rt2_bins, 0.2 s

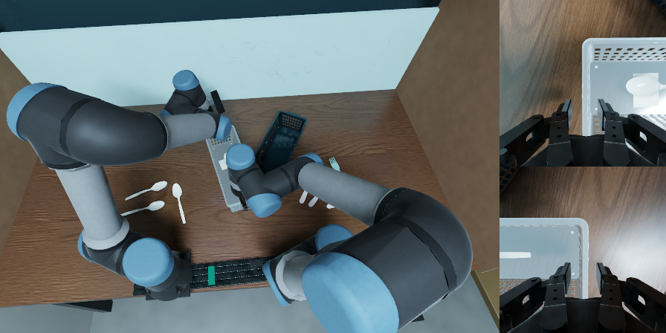R 212 -10 85, 0 0 -100, -97 -24 0, 32. L 529 90 86, 5 -19 -98, -97 -25 0, 32. Camera -194 -14 992, 52 -3 -86, -8 -100 -2

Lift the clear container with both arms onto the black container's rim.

0 128 128 129 128 128 128 255 128 128 128 128 128 128 254
